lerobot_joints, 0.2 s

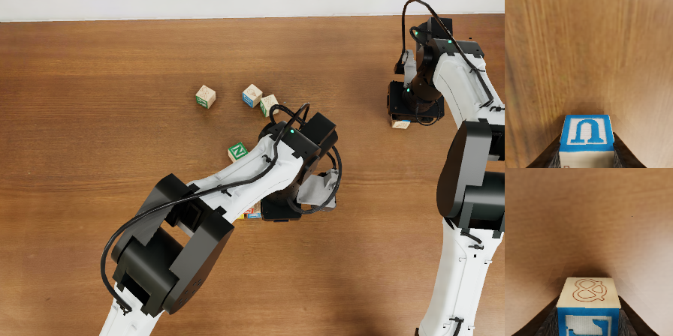R joints -8 137 113 -57 -1 0, 492 -302 22, 12 -1 -99, -11 -99 0, 30. L joints -44 127 94 -58 0 46, 303 -34 25, -1 1 -100, -100 -1 1, 30. Camera 18 45 888, 39 -4 -92, -3 -100 3
{"right_j1.pos": -7.6, "right_j2.pos": 137.0, "right_j3.pos": 112.7, "right_j4.pos": -57.3, "right_j5.pos": -1.1, "right_j6.pos": -0.1, "right_grip.pos": 30, "left_j1.pos": -43.7, "left_j2.pos": 127.4, "left_j3.pos": 94.4, "left_j4.pos": -58.5, "left_j5.pos": -0.5, "left_j6.pos": 46.5, "left_grip.pos": 30}

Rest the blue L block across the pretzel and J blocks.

{"right_j1.pos": -7.7, "right_j2.pos": 135.3, "right_j3.pos": 116.0, "right_j4.pos": -59.8, "right_j5.pos": -0.9, "right_j6.pos": 0.0, "right_grip.pos": 21, "left_j1.pos": -43.4, "left_j2.pos": 128.4, "left_j3.pos": 94.5, "left_j4.pos": -58.6, "left_j5.pos": -0.7, "left_j6.pos": 46.3, "left_grip.pos": 19}
